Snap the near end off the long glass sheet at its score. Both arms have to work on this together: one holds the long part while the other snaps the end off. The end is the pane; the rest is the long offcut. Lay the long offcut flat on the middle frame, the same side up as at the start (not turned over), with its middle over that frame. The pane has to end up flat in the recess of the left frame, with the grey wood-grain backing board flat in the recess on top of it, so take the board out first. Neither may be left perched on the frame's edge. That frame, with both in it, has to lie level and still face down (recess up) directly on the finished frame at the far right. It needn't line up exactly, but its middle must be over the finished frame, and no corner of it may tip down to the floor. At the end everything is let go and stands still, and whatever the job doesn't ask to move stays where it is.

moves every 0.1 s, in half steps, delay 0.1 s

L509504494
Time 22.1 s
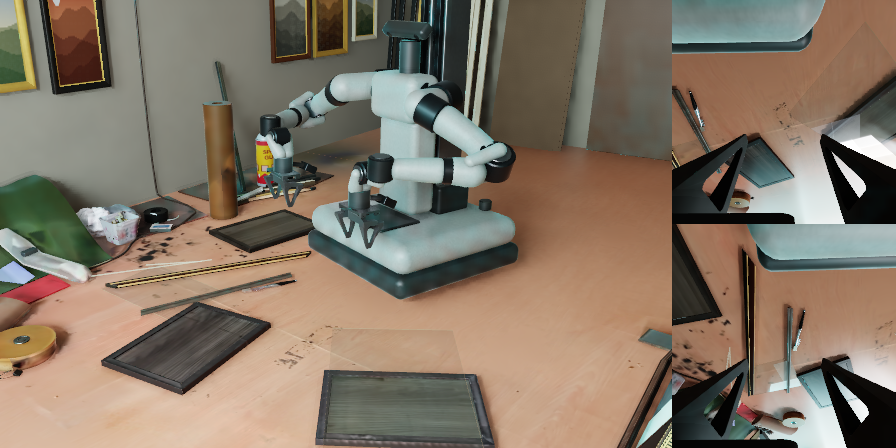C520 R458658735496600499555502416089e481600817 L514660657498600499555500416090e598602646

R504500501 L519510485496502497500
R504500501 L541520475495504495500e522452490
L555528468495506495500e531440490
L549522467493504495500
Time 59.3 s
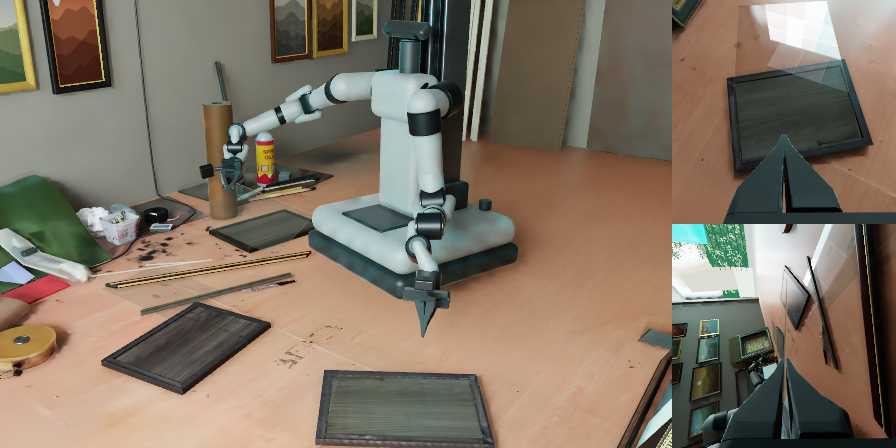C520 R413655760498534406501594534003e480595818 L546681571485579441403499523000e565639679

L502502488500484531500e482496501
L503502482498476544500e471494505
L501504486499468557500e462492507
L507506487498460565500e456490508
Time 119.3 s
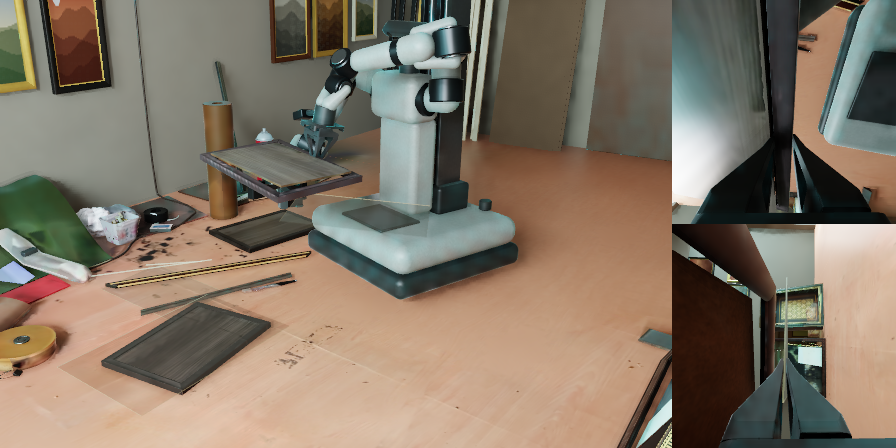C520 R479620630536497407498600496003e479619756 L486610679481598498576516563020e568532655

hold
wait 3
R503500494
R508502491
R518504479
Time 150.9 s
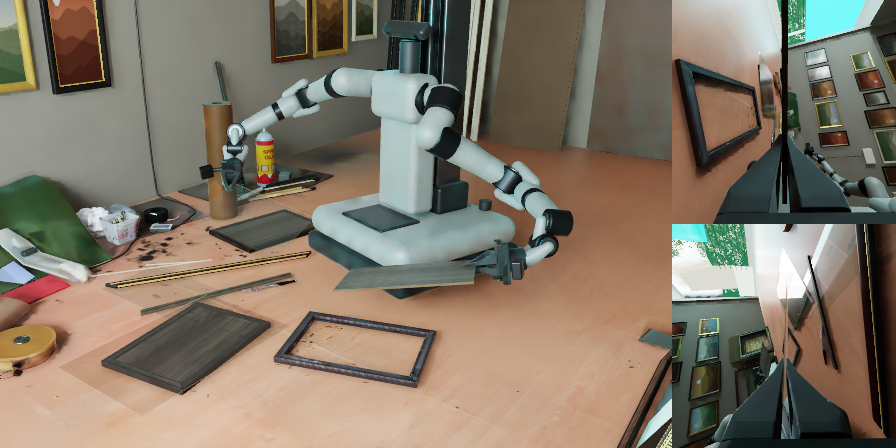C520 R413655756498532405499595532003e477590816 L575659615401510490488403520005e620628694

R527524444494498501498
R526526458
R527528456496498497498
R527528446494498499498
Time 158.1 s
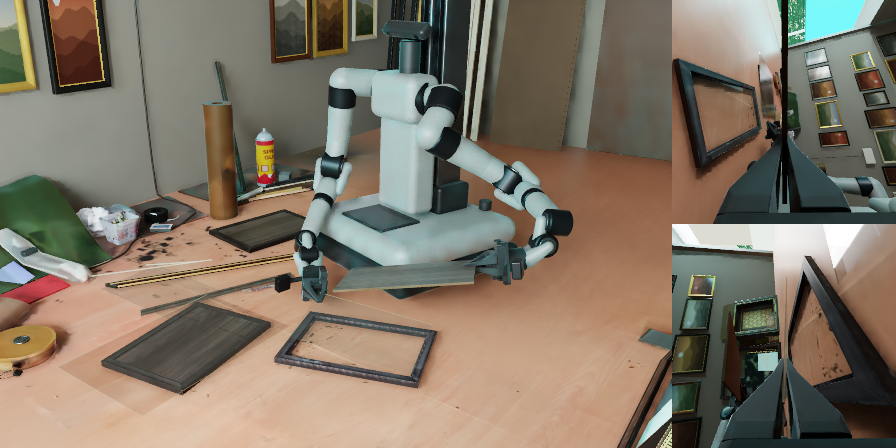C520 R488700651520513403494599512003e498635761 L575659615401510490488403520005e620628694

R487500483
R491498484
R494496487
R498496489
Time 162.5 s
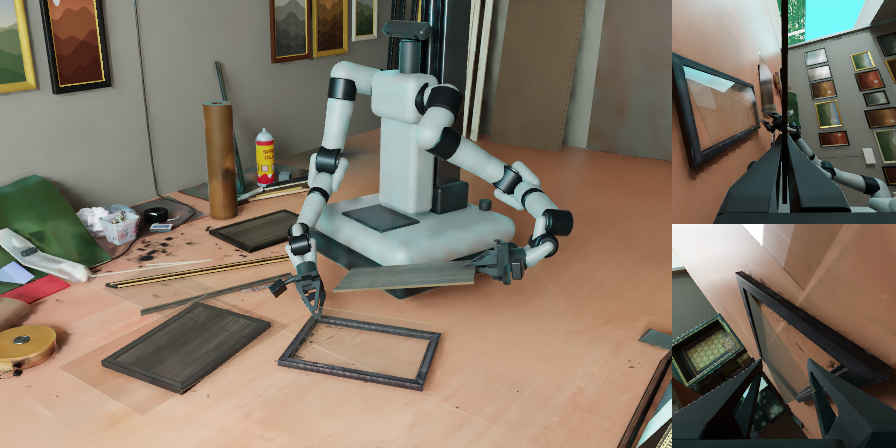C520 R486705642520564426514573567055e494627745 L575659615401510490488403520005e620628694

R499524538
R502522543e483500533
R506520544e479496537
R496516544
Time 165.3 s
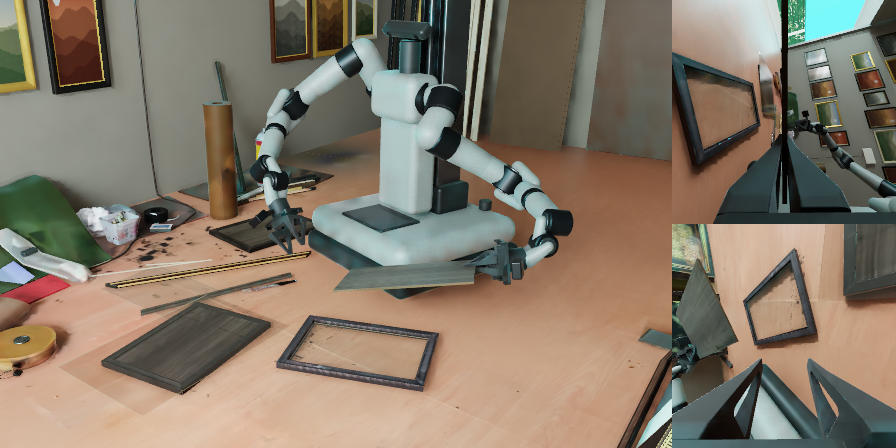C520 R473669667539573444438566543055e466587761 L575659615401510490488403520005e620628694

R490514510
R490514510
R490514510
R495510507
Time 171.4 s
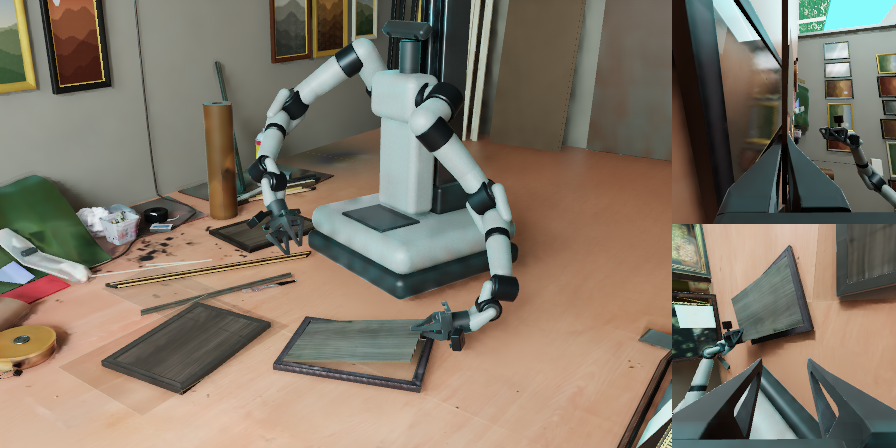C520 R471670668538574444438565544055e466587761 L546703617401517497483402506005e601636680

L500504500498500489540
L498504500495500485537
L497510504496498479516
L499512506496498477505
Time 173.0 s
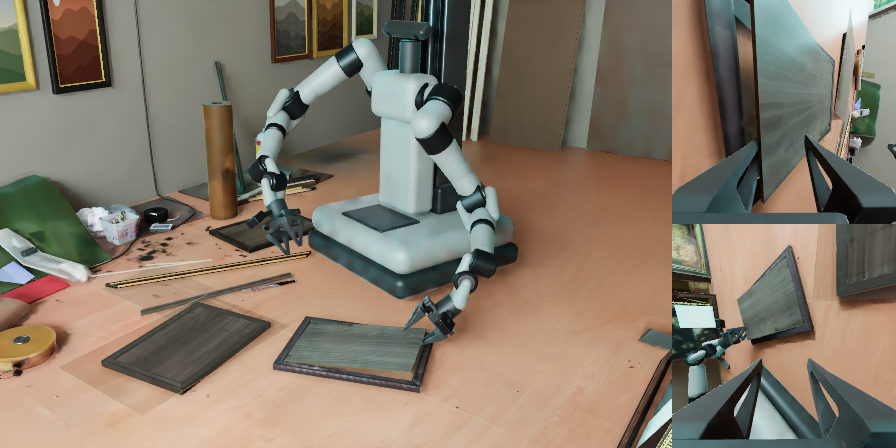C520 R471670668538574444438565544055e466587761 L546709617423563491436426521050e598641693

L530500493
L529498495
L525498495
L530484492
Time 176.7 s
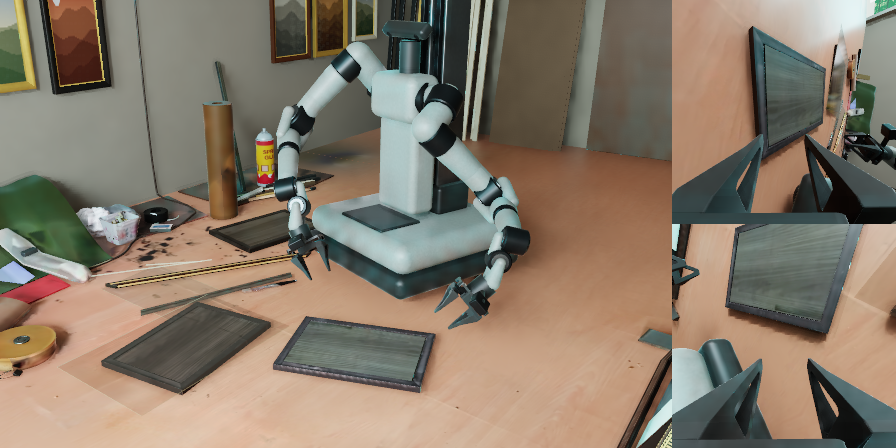C520 R492691667544581460411544490055e472600754 L564693612424564490436426520050e607636691

R560532493492462511500e519532483
R563530492492462511500e521532484
R563528492492462511500e521530484
R561526491491462513500e523530484
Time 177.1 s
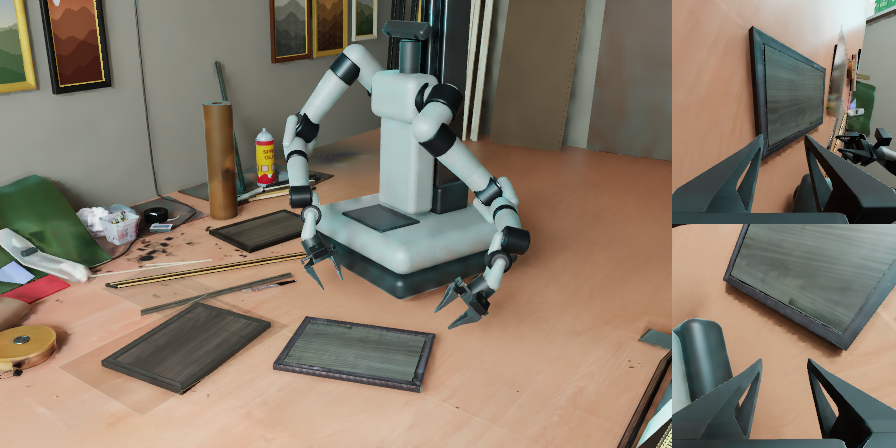C520 R501697666544584468412533465055e475606751 L564693612424564490436426520050e607636691

R557522489491462513500e523530484
R556518486491462513500e526528483
R554516484491462513500e526528483
R552514484493464515500e528528483
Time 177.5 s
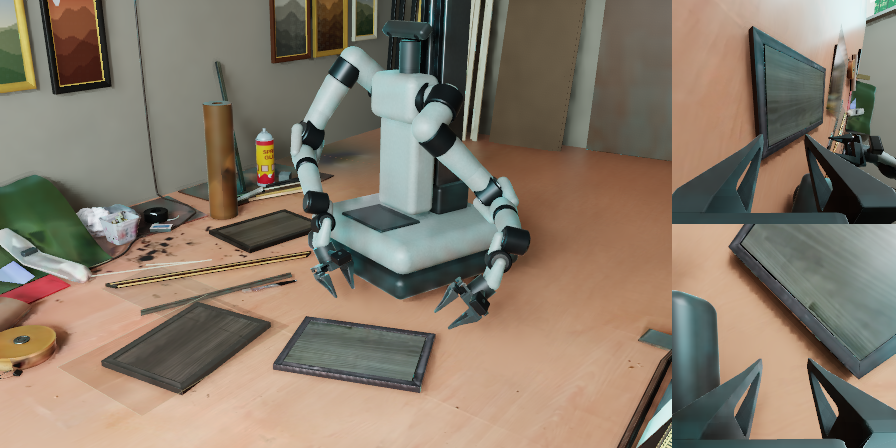C520 R507701664541588475420521444055e479610748 L564693612424564490436426520050e607636691

R548510481493466515500e528526483
R547506478493468515500e528524483
R541502477493470517500e527524485
R537500477493470517500e527522485
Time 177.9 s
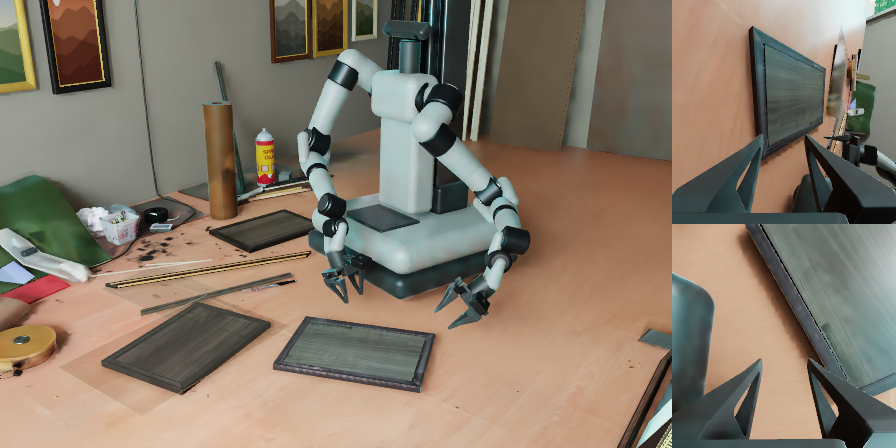C520 R513703659532592479435506424055e485615745 L564693612424564490436426520050e607636691

R535498474493472517500e527520485
R532494473493476517500e527520485
R530492473495478517500e527518487
R526490472495478517500e527518487
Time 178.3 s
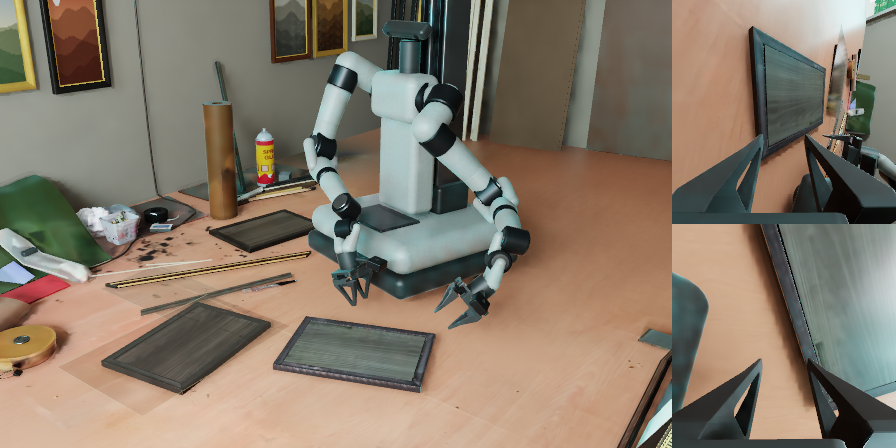C520 R516703655523595480447495415055e489618743 L564693612424564490436426520050e607636691

R524486470493482515500e525516486
R519484473493484515500e522514490
R517484477495486515500e522512490
R519482475495486515500e522512490
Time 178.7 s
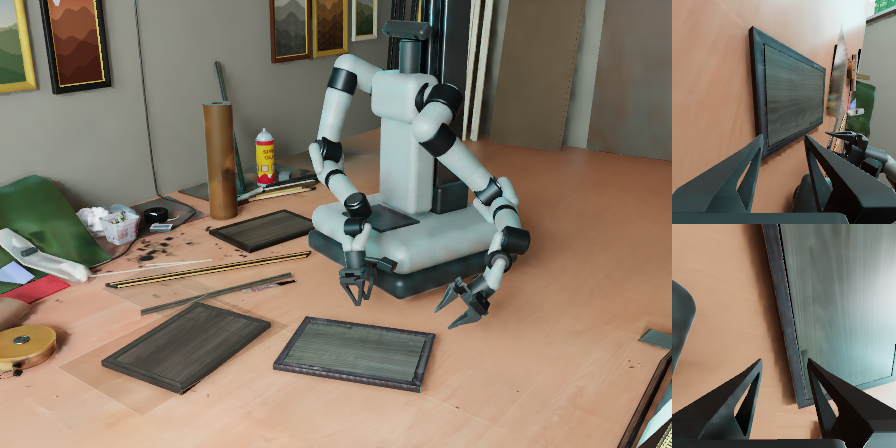C520 R517700649510597478460483410055e493621740 L564693612424564490436426520050e607636691

R519478473495488513500e522510490
R517480477496492511500e520510492
R514482480496492509500e518508493
R513484484496494509500e513506494
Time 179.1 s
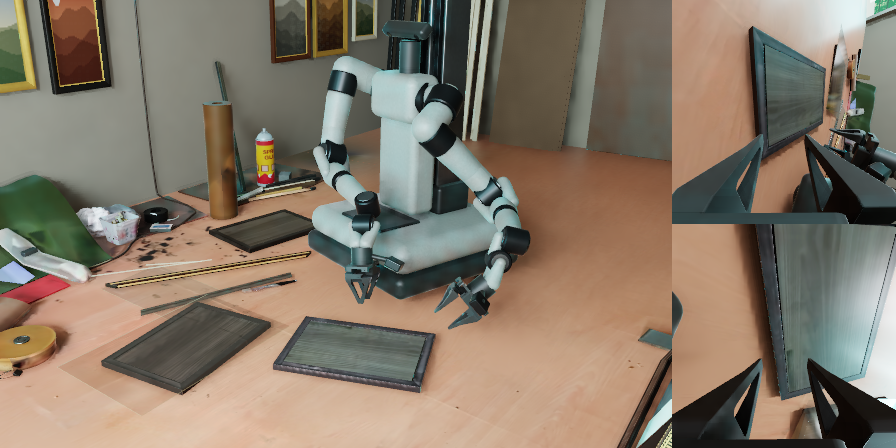C520 R518696645502597475468477408055e496622739 L564693612424564490436426520050e607636691

R511486486497496507500e513506494
R512486488497496504500e511506496
R510490492500498502500e509504498
R509494494e507502497
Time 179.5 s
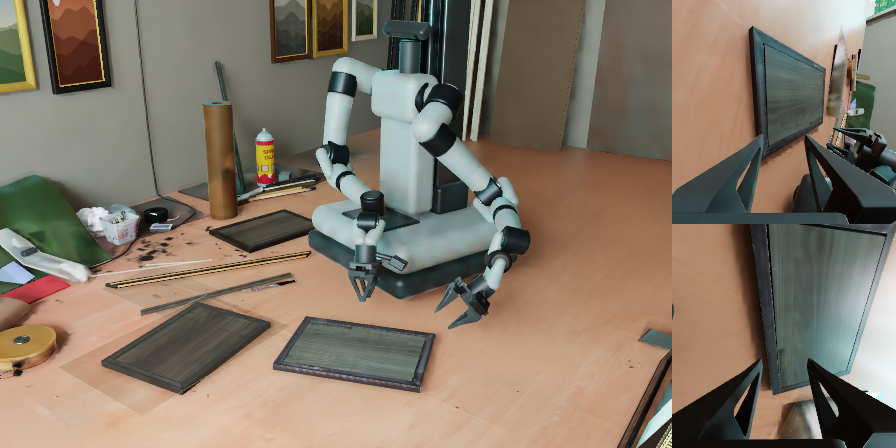C520 R518694643498596474471474408055e498622738 L564693612424564490436426520050e607636691

R509496496e504502499
R506498499
R506500501
R504502501
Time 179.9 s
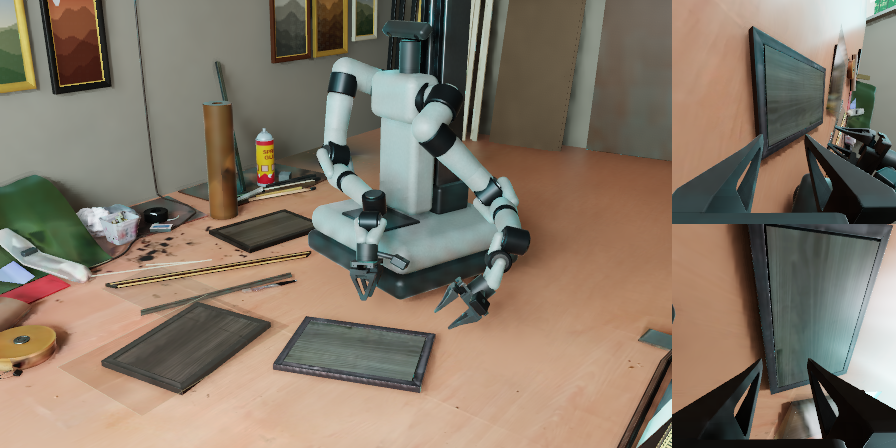C520 R519693642498596473471474408055e498623738 L564693612424564490436426520050e607636691

R504502501
R504500501
hold
hold
hold
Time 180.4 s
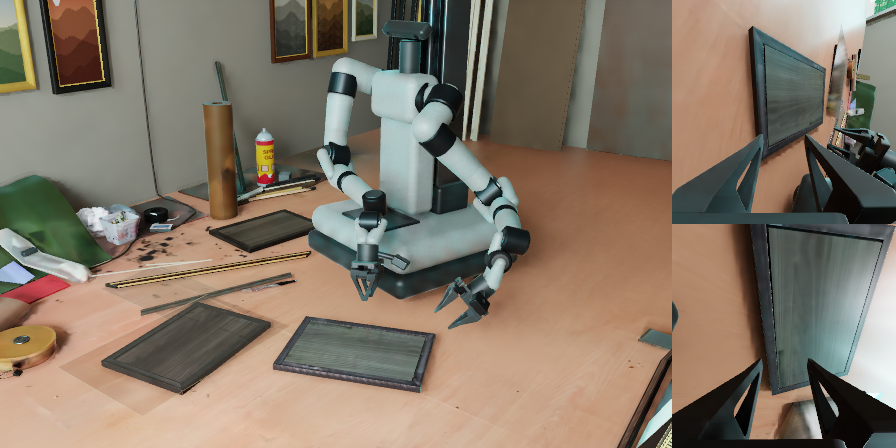C520 R520694643499596474471475408055e499623738 L563693612424564490436426520050e607636691

R502512500502498500485
R502526502504498499485
R503550507509498498491
R501558506511500496500
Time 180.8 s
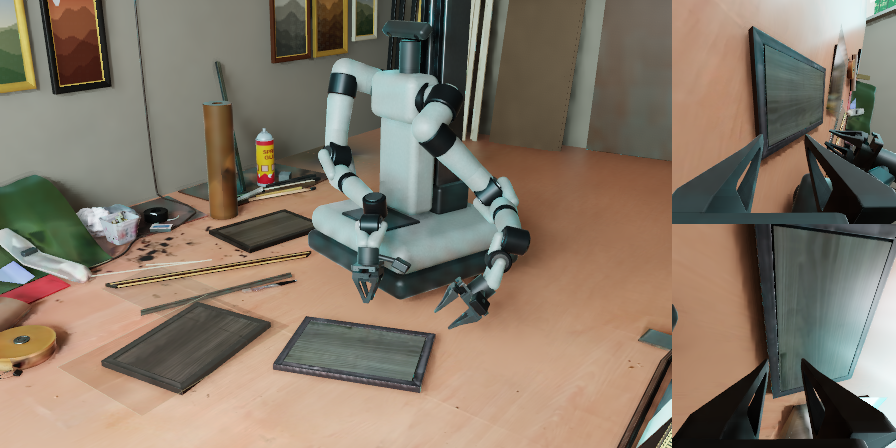C520 R520701644500598479472480406039e501623736 L563693612424564490436426520050e607636691

R504552503509498498500
R505536497504498499500
R503528494502500498500
R501524496
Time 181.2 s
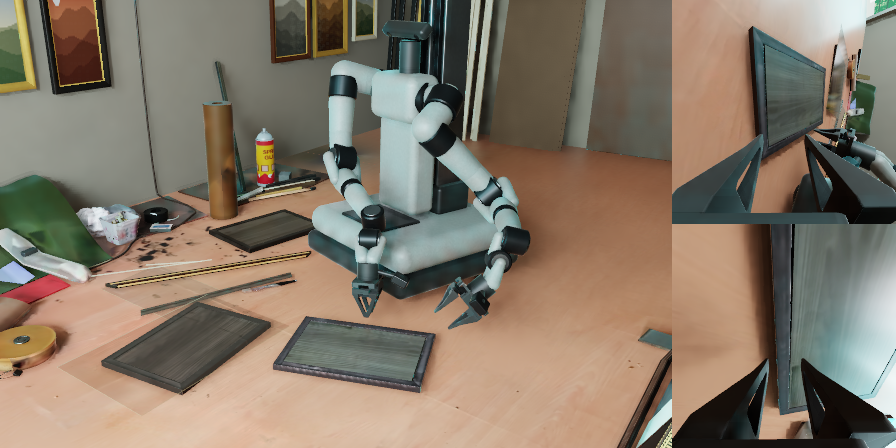C520 R521708645502599485472486405039e504623733 L563693612424564490436426520050e607636691

R501520496500500498500
R500514498
R499510496
R499510496
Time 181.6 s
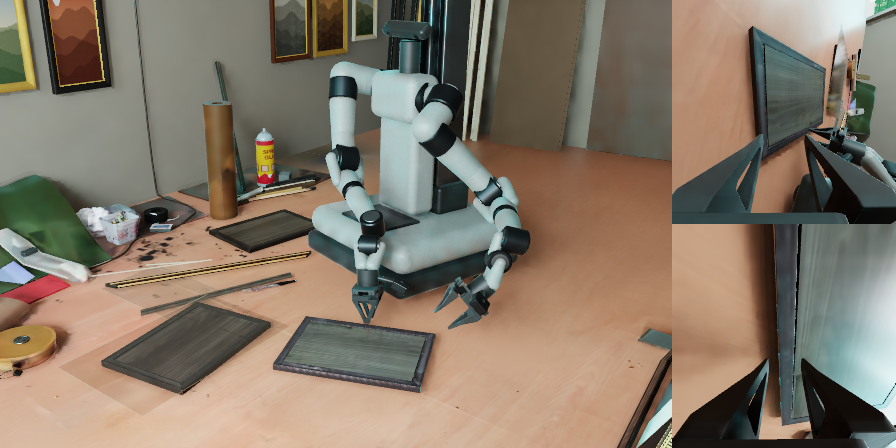C520 R521712645502599486472487405039e506623732 L563693612424564490436426520050e607636691

R498512500
R498510500
R498506498
R499506496
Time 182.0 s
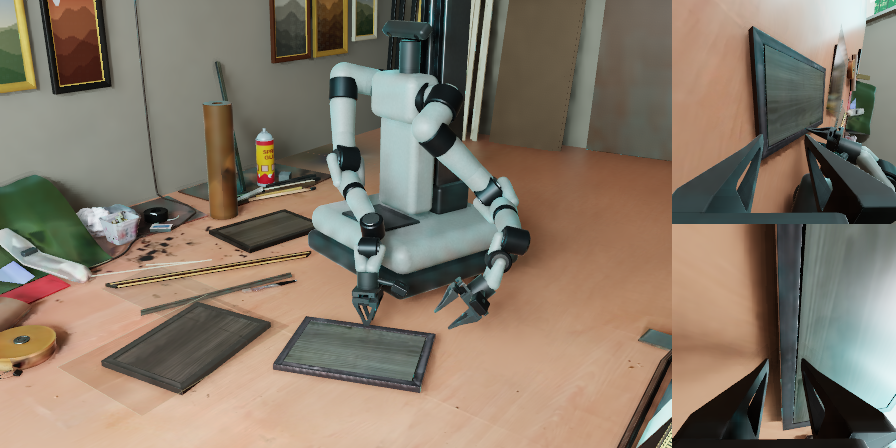C520 R521713646503599486472487405039e507623731 L564693612424564490436426520050e607636691

R499506496
R498506498
R498502498
R496500497
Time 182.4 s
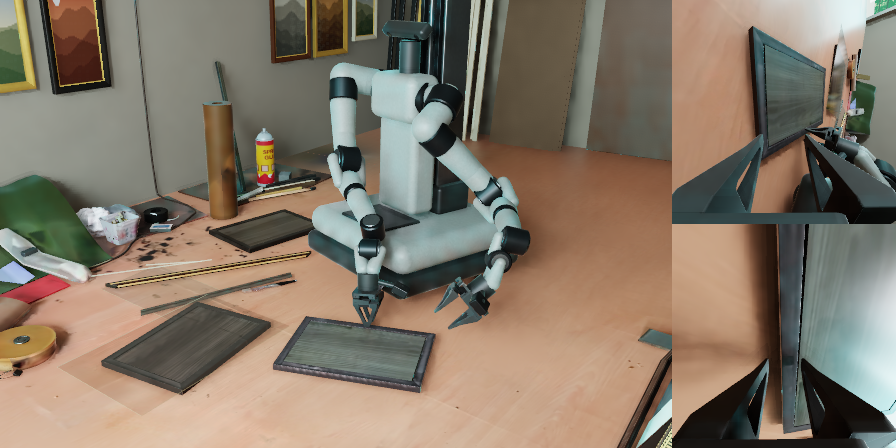C520 R521714646503599486472487405039e507623731 L563693612424564490436426520050e607636691

R497500495
R496500497
R497500495
hold
hold
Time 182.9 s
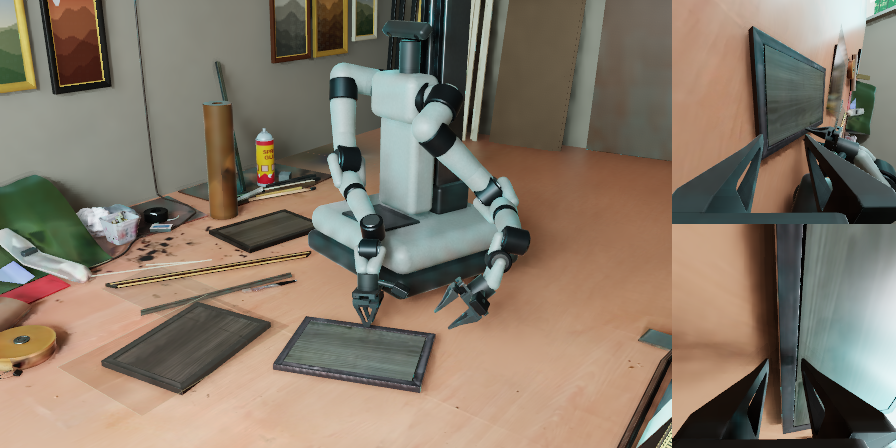C520 R521714645502599485472486405039e507623731 L563693612424564490436426520050e607636691

hold
hold
R498502500
R498506500
R500510498
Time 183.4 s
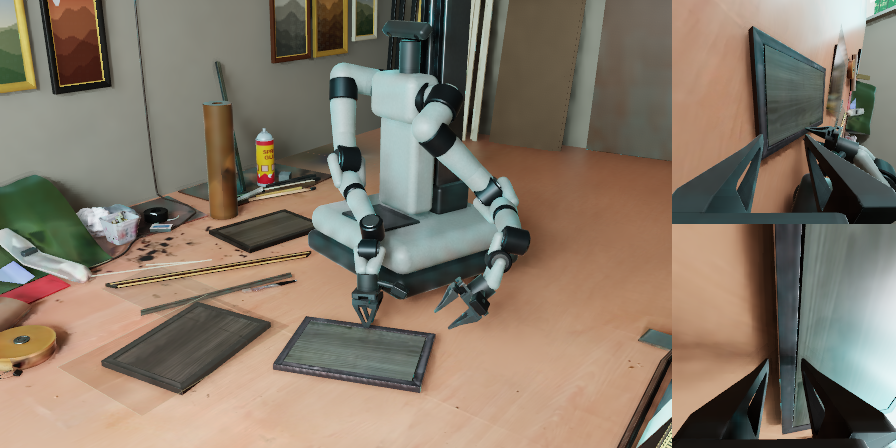C520 R520715645502599485472486405039e507623731 L563693612424564490436426520050e607636691

R502512498
R503508496
R501508496
R500506498
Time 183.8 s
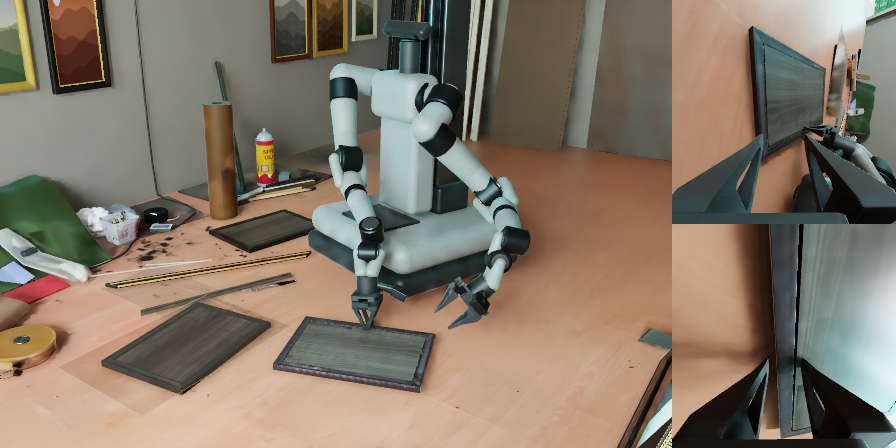C520 R520716644502599484472485405039e508623729 L563693612424564490436426520050e607636691

R500504498
R500494498
R500490502
R501486506
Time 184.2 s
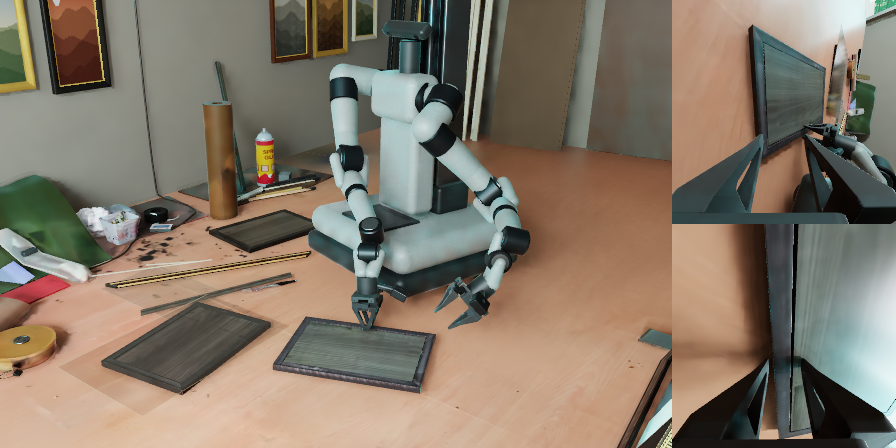C520 R522714642503598483472484405039e509623729 L563693612424564490436426520050e607636691

R499490514
R495500517
R489504514
R492500509
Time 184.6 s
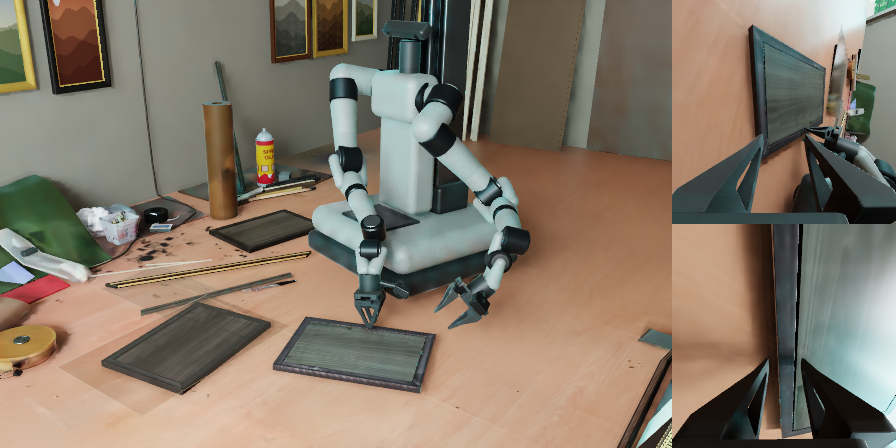C520 R522715645504599484472485405039e508624731 L563693612424564490436426520050e607636691

R493496503
R491496502
R491498502
R491498502
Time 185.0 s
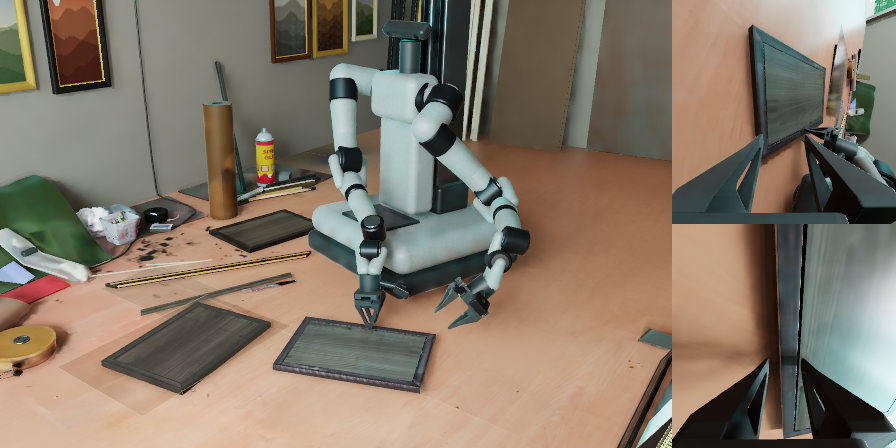C520 R522715645503599484472485405039e508624731 L563693612424564490436426520050e607636691

R494498501
hold
hold
hold
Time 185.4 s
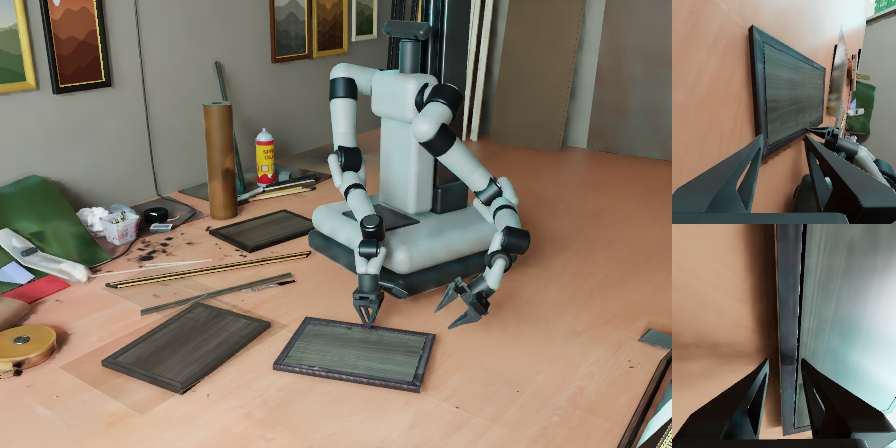C520 R522714645503599484472486405039e507624731 L563693612424564490436426520050e607636691

hold
R500500502
R502502502
R502504502
R500506502
R502504500
R502504500
hold
R502504500
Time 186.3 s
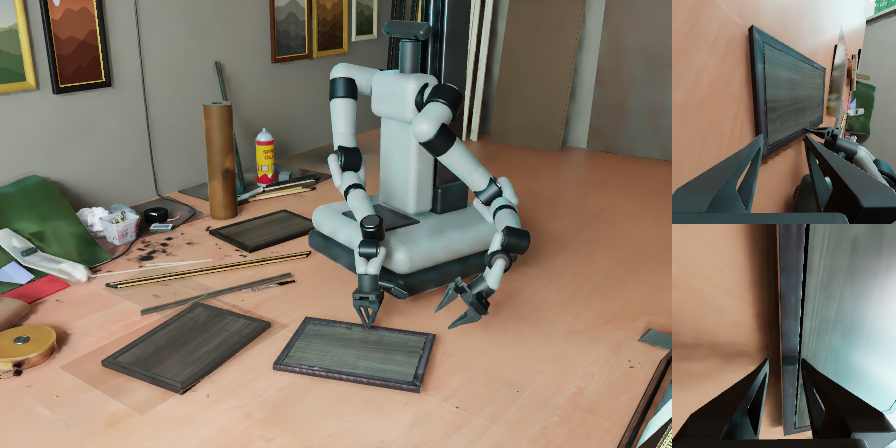C520 R521715646503599485472486405039e507624731 L563693612424564490436426520050e607636691

R502504500
hold
hold
hold
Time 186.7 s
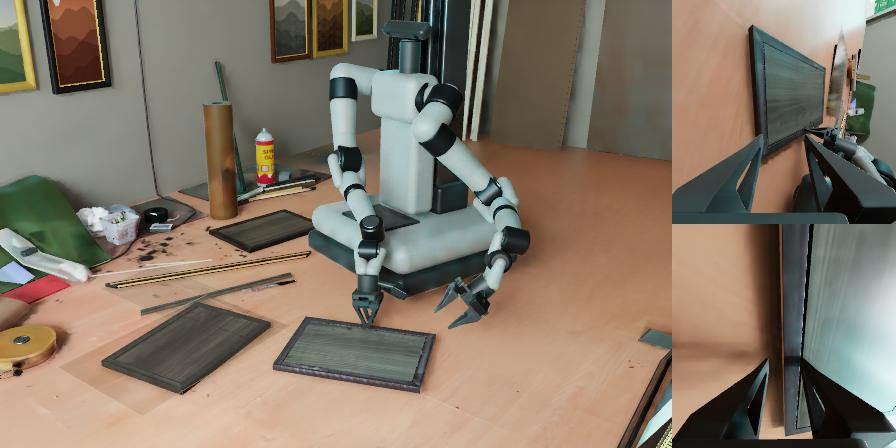C520 R521715646502599485472486405039e507624731 L563693612424564490436426520050e607636691

R500502500
hold
R502506502
R502510500
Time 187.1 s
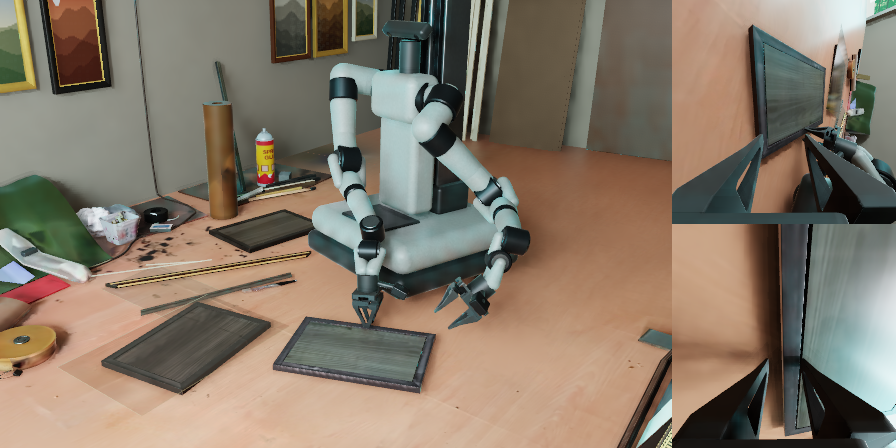C520 R521716646502599485472486405039e507624731 L563693612424564490436426520050e607636691

R502510500
R506506499
R509506498
R506508499
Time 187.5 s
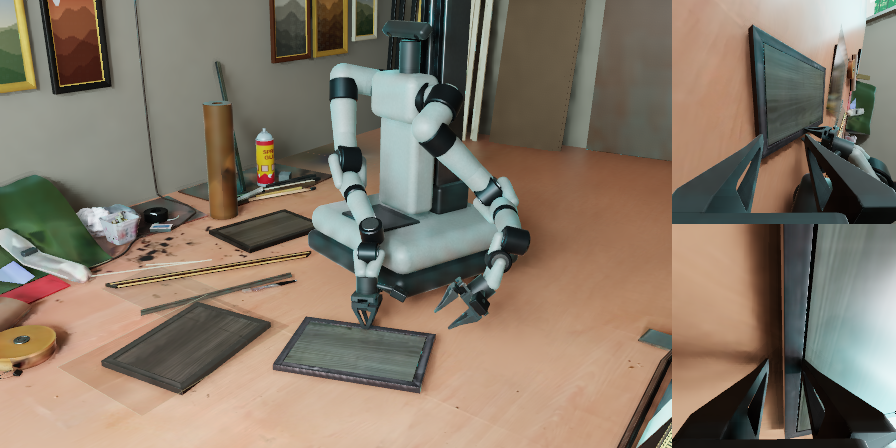C520 R520717646502599485473486405039e508623730 L563693612424564490436426520050e607636691

R506506499
R506506499
R506506501
R507506503
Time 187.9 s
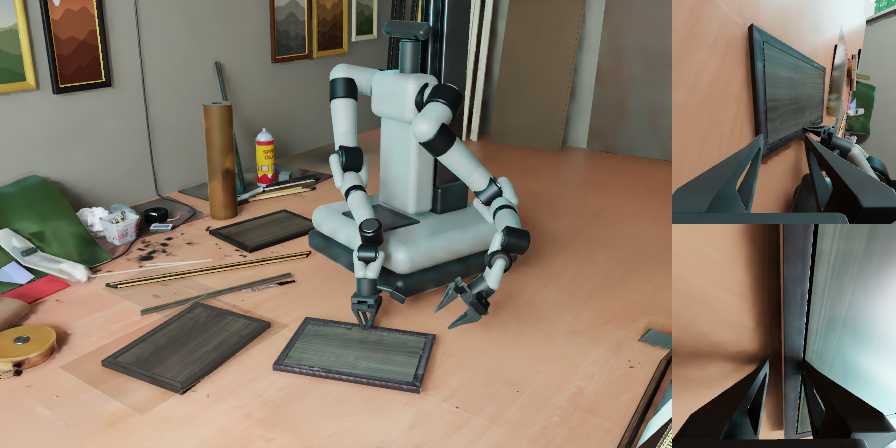C520 R520718645502599485473486405039e509623729 L563693612424564490436426520050e607636691

R507504503
R507504503
R508504502
R508502502
R507504503
R507504503
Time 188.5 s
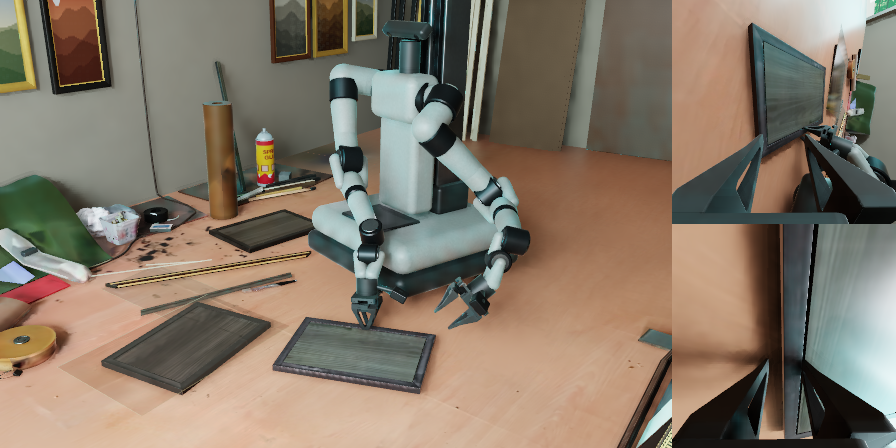C520 R520718645501599484473485405039e509623729 L563693612424564490436426520050e607636691

R506502501
R504502503
R502502502
hold
